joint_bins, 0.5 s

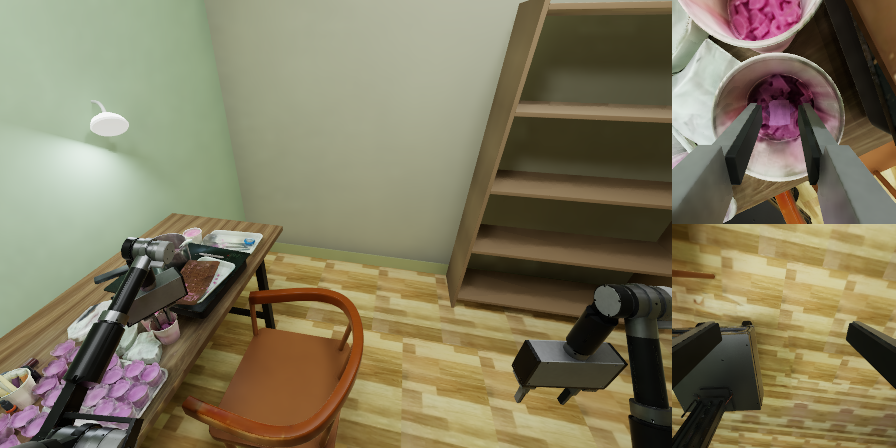R joints 121 -73 -83 -106 15 137 -1, 461 -428 119, 1 0 -100, -4 -100 0, 82. L joints -124 -90 94 -78 5 105 -50, 695 497 68, 12 13 -98, 75 -67 0, 23. Torso joints 532. Base. Camera 137 2 751, 85 0 -53, 0 -100 0

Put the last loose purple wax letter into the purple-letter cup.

128 128 128 128 128 128 128 255 120 128 128 117 128 149 128 66 128 128 128 128
